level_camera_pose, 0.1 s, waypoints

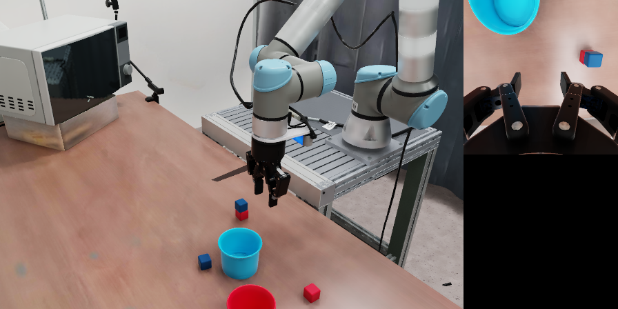R 81 583 816, 0 100 0, -51 0 86, 56. Camera 713, 0 50 87, 100 0 0
R520646454500600500449500586056

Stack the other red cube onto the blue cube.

R533658421500600500450500586056
